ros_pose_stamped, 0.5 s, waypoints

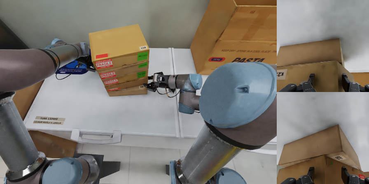R 509 1 109, 34 77 -54, -91 41 1, 55. L 615 301 112, -15 -87 -46, 99 -17 0, 56. Camera 63 12 769, 49 5 -87, 6 -100 -2
right_pose: {position: {x: 0.5092, y: 0.0011, z: 0.1092}, orientation: {x: -0.476, y: 0.737, z: 0.263, w: 0.401}}
right_gripper: {position: 0.0553}
left_pose: {position: {x: 0.6154, y: 0.3006, z: 0.1117}, orientation: {x: 0.654, y: 0.551, z: -0.397, w: 0.333}}
left_gripper: {position: 0.0556}

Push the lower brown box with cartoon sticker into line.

right_pose: {position: {x: 0.4694, y: -0.0023, z: 0.1172}, orientation: {x: -0.410, y: 0.791, z: 0.211, w: 0.402}}
right_gripper: {position: 0.0556}
left_pose: {position: {x: 0.6298, y: 0.2712, z: 0.1143}, orientation: {x: 0.689, y: 0.476, z: -0.451, w: 0.310}}
